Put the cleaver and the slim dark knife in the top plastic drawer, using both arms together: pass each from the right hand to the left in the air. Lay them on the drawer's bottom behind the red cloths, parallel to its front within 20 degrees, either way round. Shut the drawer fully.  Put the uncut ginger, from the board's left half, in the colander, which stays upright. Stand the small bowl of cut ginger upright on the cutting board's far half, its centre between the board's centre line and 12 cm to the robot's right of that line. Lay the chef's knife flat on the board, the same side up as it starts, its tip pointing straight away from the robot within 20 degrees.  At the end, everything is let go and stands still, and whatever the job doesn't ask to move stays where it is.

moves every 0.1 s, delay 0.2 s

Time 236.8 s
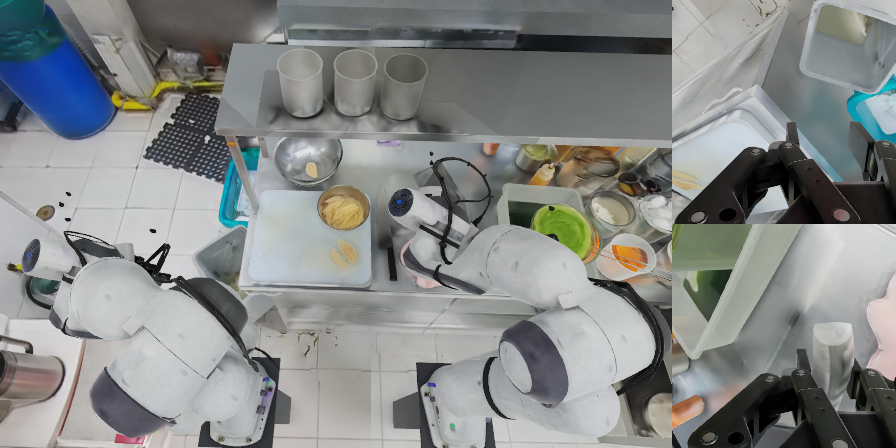C562 R593755375559579516433559455029e590636274 L390756347536591523424514563045e453637273

R456422478475476511490 L593458531518520493500
R452426485472473512490 L595460528518520494500
R446433492471471512490 L596462524517519494500
R440438497471469512490 L598464520517519494500
R430451504476468509490 L599465517517518494500
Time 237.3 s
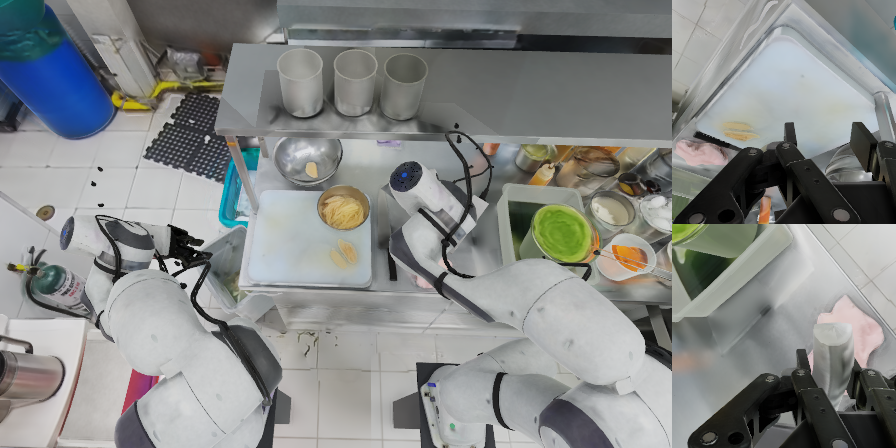C562 R579728364546588508444536426029e598638255 L422742359550583526443509581047e463641259

R421463510480467507490 L599466516517518493500
R415482518487468503490 L599467514517518493500
R412495522493470500490 L599467514517518493500e497515469
R411507525498472498490 L598467514517518493500e493509477
R411513527503473498490 L596468515517518493500
